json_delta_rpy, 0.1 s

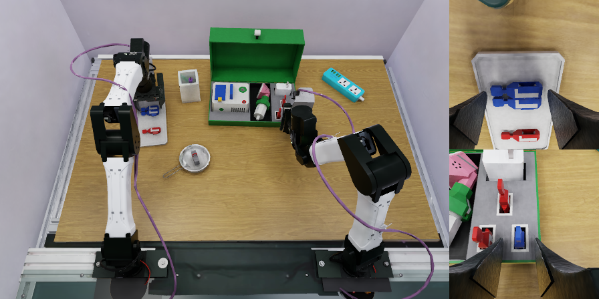R 471 -174 48, 94 -2 -34, -2 -100 -1, 36. L 529 312 26, 29 5 -95, 14 -99 -1, 72. Camera -172 50 947, 49 0 -87, 0 -100 0

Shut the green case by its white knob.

{"right": {"position": {"x": -3.2, "y": 3.2, "z": 7.4}, "rotation": {"roll": -0.2, "pitch": -0.1, "yaw": 0.0}, "grip": 0.63}, "left": {"position": {"x": -4.0, "y": -0.4, "z": 14.6}, "rotation": {"roll": 0.0, "pitch": -1.1, "yaw": -0.5}, "grip": 0.87}}
